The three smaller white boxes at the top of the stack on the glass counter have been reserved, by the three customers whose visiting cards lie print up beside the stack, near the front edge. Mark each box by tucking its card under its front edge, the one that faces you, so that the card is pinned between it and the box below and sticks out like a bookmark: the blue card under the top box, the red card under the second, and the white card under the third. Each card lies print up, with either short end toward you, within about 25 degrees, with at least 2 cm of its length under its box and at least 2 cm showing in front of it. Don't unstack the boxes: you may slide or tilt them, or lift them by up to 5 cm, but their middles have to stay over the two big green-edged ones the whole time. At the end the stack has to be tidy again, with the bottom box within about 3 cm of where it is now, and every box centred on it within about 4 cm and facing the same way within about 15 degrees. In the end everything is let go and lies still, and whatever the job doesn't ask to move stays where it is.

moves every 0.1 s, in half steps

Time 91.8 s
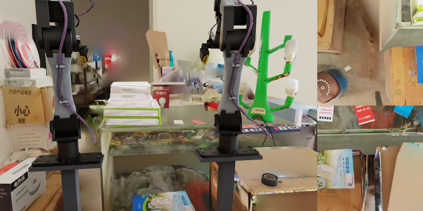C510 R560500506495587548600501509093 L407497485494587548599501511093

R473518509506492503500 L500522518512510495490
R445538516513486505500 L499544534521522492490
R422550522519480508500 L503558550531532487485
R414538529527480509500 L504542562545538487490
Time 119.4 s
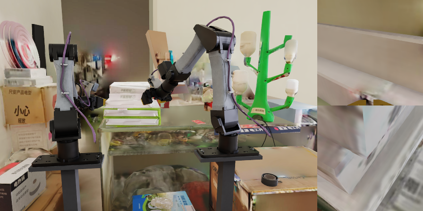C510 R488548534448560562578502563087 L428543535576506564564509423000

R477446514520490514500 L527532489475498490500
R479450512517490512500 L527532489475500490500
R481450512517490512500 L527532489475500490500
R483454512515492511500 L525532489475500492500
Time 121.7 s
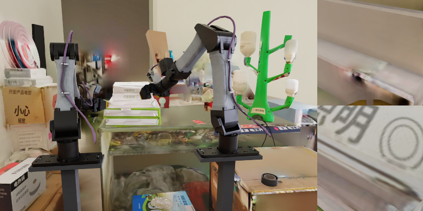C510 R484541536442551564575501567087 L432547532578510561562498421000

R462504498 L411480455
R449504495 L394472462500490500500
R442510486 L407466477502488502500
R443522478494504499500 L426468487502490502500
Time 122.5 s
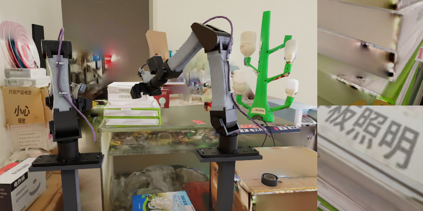C510 R475539532447550569578497562087 L419545524581508558558495419000

R438520468492490503500 L467478511503484508500
R454520481492490503500 L465480514503484506500
R462520486492490503500 L469482513503484506500
R465520487492490503500 L477492512501486506500
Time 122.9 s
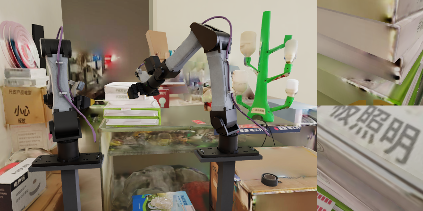C510 R472539530446550568578498563087 L416542524579508561561498421000

R465520487492490503500 L487500509498490502500
R465520487492490503500 L493502507498494502500
R467520487492490503500 L496502504
R475518486494490503500
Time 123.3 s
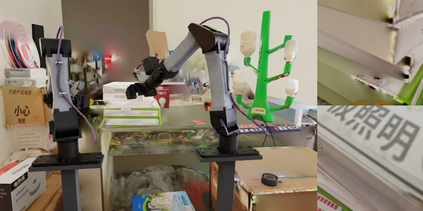C510 R469539530446550568578499563087 L415543525577509563564498423000

R483516488494492501500
R487514489494492501500
R489514489494492501500
R491512489496494500500
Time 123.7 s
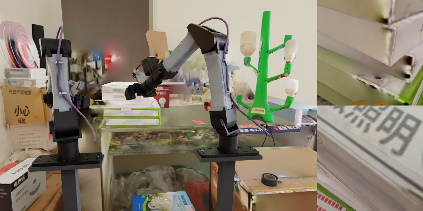C510 R468540529445550566577500564087 L415543526577510564564498423000

R493508491496496500500
R497506492
R497506492
R499506494
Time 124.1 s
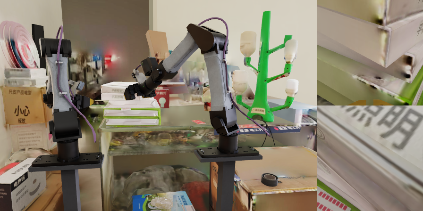C510 R467540529443550565576501565087 L415543526577510564564498423000

R500506496
R502506496
R504504498
R504504500
R504504500
R504504500
R504504500
R504504500
R504504500
R504504500
R544498481 L509510505
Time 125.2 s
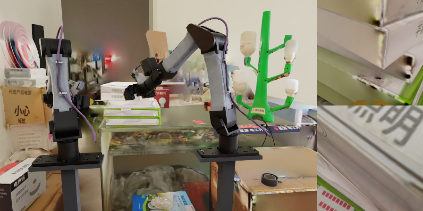C510 R467541528442551564575502566087 L415543526577510564564498423000

R585494463500504498500 L517520510
R628502477502510498500 L526530516
R658504514504522500500 L530542521
R668504553510530499495 L537550524496500496500
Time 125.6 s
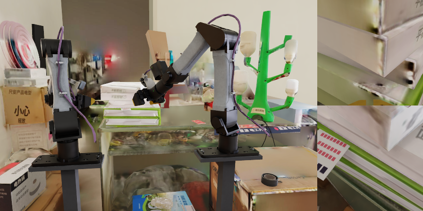C510 R478546519441556558573506568087 L416542527577508563563502423000

R669500565516532500495 L535550525491498495500
R659486562522528502494 L530538523494496497500
R655478563526526503494 L528530523494496497500
R653476565528526503494 L528530523494496497500
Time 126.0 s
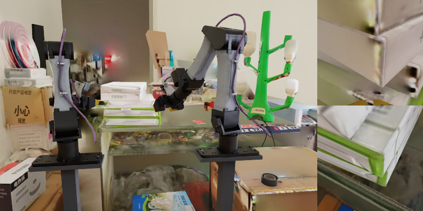C510 R502555525450560563581508558079 L420544529578508562562502422000

R655478563528524501494 L529532525492496497500
R655480559528524499494 L525532526492494497500
R655484559528522495494 L523528526494494499500
R654494555523522494494 L525526528496496498500
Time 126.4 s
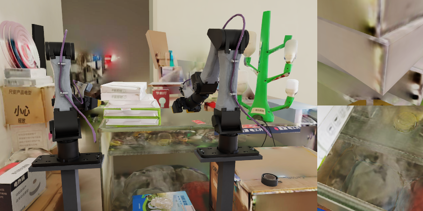C510 R527558532456556570588509548070 L423545531577509563563500422000

R658506552521522492494 L529524529
R651518547517522490494 L529520527
R645522546517520490494 L529516527
R603524546517514488500 L529512527
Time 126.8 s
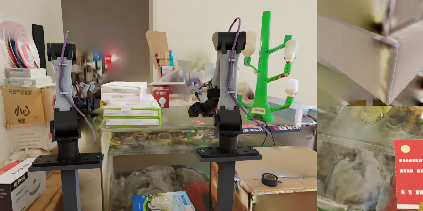C510 R545565536462556573591510540062 L425546533577510563563498423000

R569518549519510488500 L529510527
R544506556523508488500 L526508523
R534496561527508487500 L522506522
R536480555527510487500 L520506518
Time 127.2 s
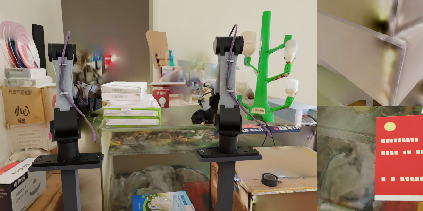C510 R549575539462556573591511539061 L426547535577510563564497423000

R537468547525510485500 L520506518
R538468536519512488500 L520506518
R540468534517512488500 L520504518
R539470532517512488500 L515502513
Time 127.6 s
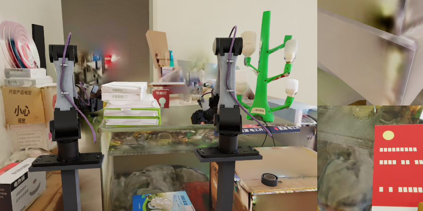C510 R549574541462554575591510540061 L428548536577510563564496423000

R539470532517512488500 L507498507
R537474526515512488500 L500496504
R530484519509510489500 L500496502
R525490512505510491500 L500496502
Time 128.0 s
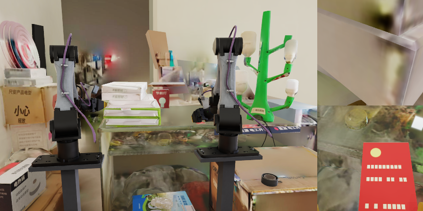C510 R551572544465552578592504538061 L429548536577510563564497423000

R519494506504506496500
R510494503
R504496500
hold
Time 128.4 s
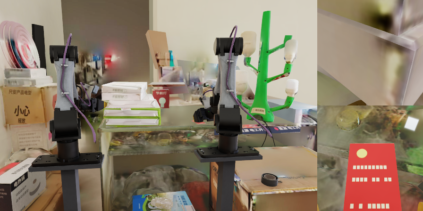C510 R553571545468551580593502536061 L429548537577510563564497423000

R498498498
R498496498
R498498498
R498498498
hold
R498498498
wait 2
R499504508
R498512516500502500500
R498520518
R498534516
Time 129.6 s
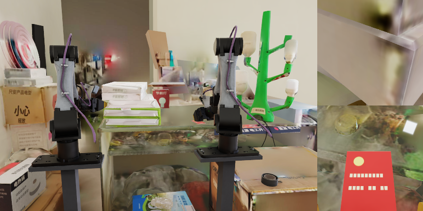C510 R553570546468550581593501536061 L429548537577510563564498423000

R501550508
R500554504494502501500
R500540504
R498526504
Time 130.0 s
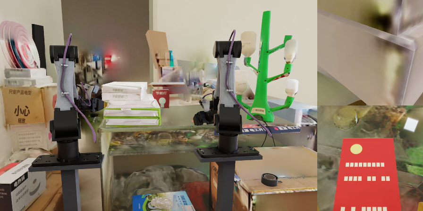C510 R553575547468550580593501536061 L429548537577510563564498423000

R498518504
R498520502
R498522502496502500495
R498524500494502501495
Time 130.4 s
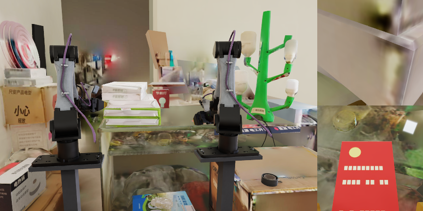C510 R553575547468549581593501536059 L429548537577510563564498423000

R500520500494502501494
R502518498494502501494
R501518494494502501494
R499518492492502501494
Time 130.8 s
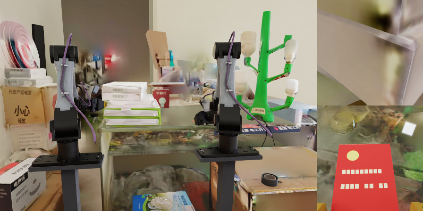C510 R553575548468548582593500536050 L429548537577510563564498423000

R499518490492502501494
R499518490492502501494
R499516490492500501494
R499516490492500501494
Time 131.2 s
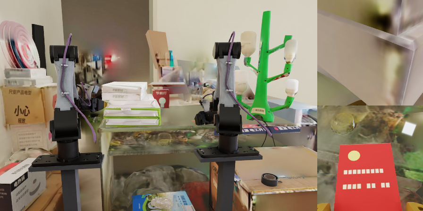C510 R553576548469548582593501536045 L429548537577509563564498423000

R499516490492500501495
R499516490492500501495
R499504490492500501507
R499492490494500501500
R501464486
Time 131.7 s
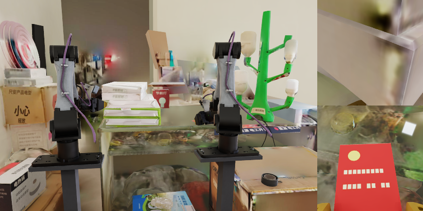C510 R553576548469549581594501535045 L429548537577509563564498423000

R504438478
R517404454498502500500
R532376435504504500500
R543356425512504499500
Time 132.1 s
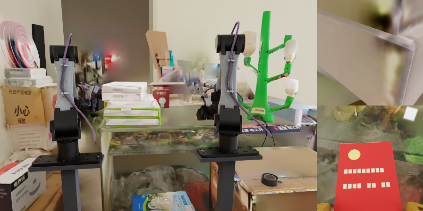C510 R556566540472555578595504532045 L429548537577509563564498423000

R546352421514502499500
R534362416510498501500
R521372407508494501500
R487384409506494501500
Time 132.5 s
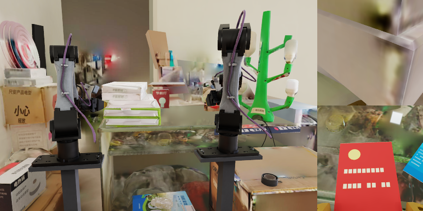C510 R565547528478554581597502525045 L429548537577509563564498423000

R457388414506496501500
R417408434508498501500
R395426454508502501500
R389444473510508503500
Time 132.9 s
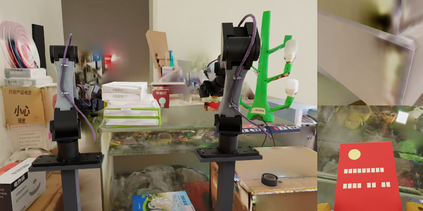C510 R554537518475555580596501529045 L429548537577509563564498423000

R400456482510516503500
R409458491513524505500
R413454495517528504500
R414444501519530506500
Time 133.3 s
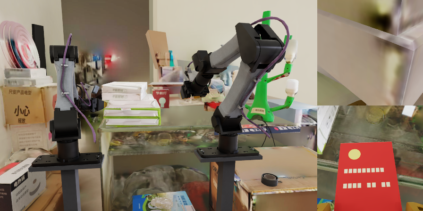C510 R530538511476560576595499531045 L429548537577509563564498423000

R414438507521530510500
R411426515523532514500
R407418515528532515500
R403418514526530518500
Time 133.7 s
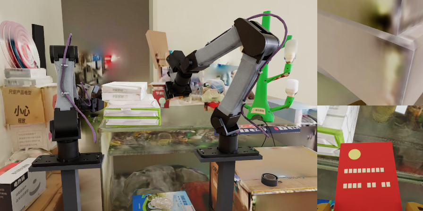C510 R512537509483560578597494525045 L429548537577509563564498423000

R401422512524528520500
R400426510522528522500
R396430506520526522500
R394432503518524520500
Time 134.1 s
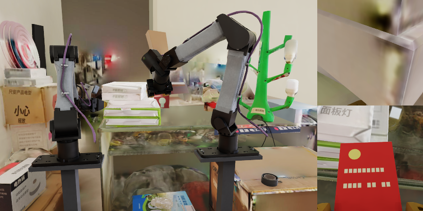C510 R496535509488558581598493519045 L429548537577509563564498423000

R394434501516524520500
R395438498514522521500 L502490500
R397442496514522519500 L502482500
R397446494512522517500 L502474502
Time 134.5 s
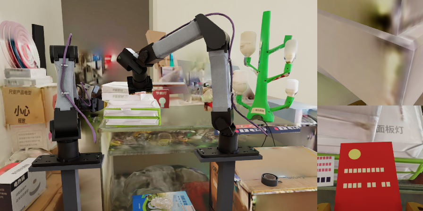C510 R474531507493555583599494512045 L429548537577510563564498423000

R395450492512520517500 L502464502
R399452492510518515500 L504456502
R403456492509518513500 L504448502
R426480503507516511500 L504444502
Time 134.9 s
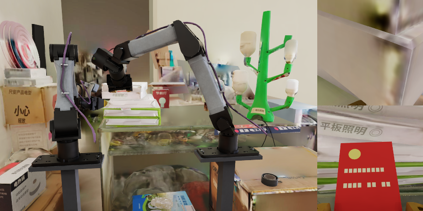C510 R454529506496553585600497507045 L429546537577510563564497423000

R451506513507514509500 L504442504
R486530521507512507500 L504454502
R495534531507508509500 L506464501
R497528534509506513500 L506474499
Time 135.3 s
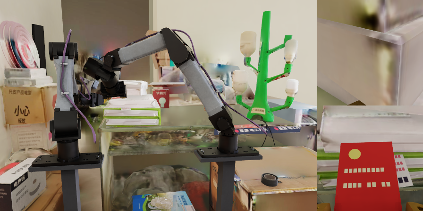C510 R451538506500554584600493504045 L429542537577510563564498423000

R494528537510506515500 L506478499
R491512535510504515500 L506476499
R491496527510504515500 L506476499
R492480519510502515500 L506478499
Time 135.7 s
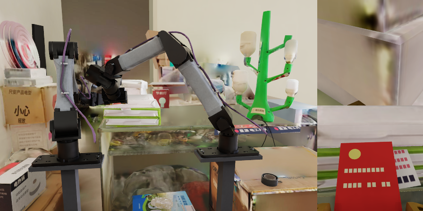C510 R451543509501553585600495503045 L429541537577510563564498423000

R491474515510502515500 L504484500
R493476515507502511500 L500494502
R495476515507502511500
R497476514507502511500 L498504502
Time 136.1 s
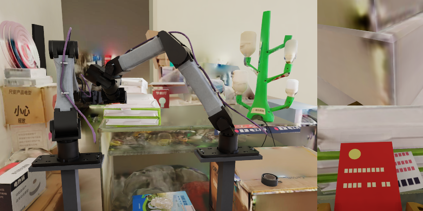C510 R450543509499553585600496503045 L430539537577509563564499423000

R499478512507502509500 L498504502
R501478506505502506500 L498504500
R498476502505500506500 L498502500
R498478500 L498502500
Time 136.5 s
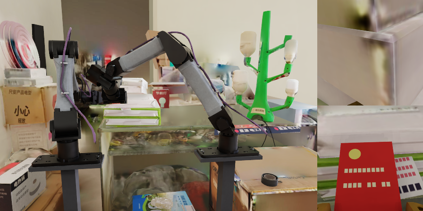C510 R450543511499551586600498502045 L430539537577509563564499423000

R498480500
R500482498
R502486498
R502492498
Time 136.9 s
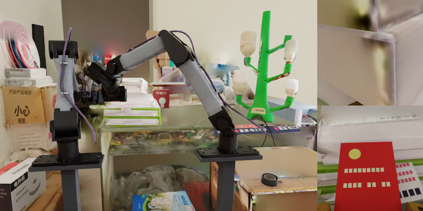C510 R450540511498550587600500502045 L429539537577509563564498423000

hold
R500506498
R500506498
R500506498
R500506498
R500506498
R500506498
R500506498
R502506500
R502506500
R502504500
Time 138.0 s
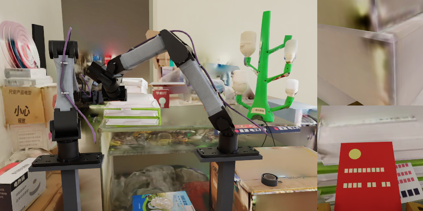C510 R450540511498550587600500502045 L429539537577509563564498423000

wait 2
R501504506498502500500
R503506512498504500500
R502506520
R501506528
R498508536
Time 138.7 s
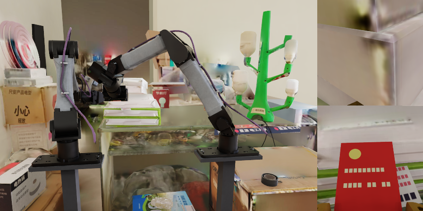C510 R451540512499550587600500501045 L429539537577509563564498423000

R494510541
R487512548
R481518552
R477522551
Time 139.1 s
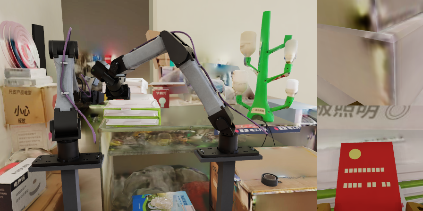C510 R453540519502549587600499498045 L429539537577509563564498423000

R474522545
R473518531496496504500
R472514519496494504500
R473514511496496504500
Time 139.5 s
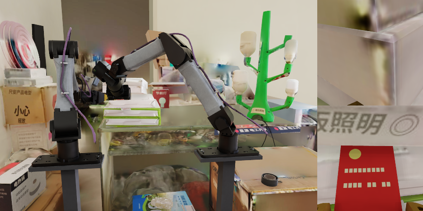C510 R453540523502549587600498498045 L429539537577509563564498423000

R475516509496496504500
R477516508498496504500
R479520508496496504500
R482516506
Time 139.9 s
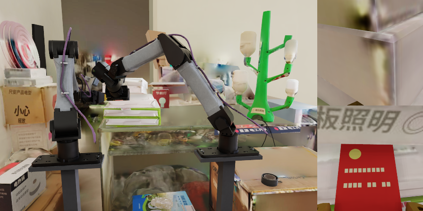C510 R451542523501550587600499500045 L429539537577509563564498423000

R488510505
R494500505
R498498504
R498498502
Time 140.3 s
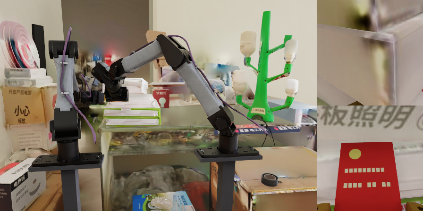C510 R450543524499551586600500500045 L429539537577509563564498423000

hold
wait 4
L500514500
L498526498
L498538498
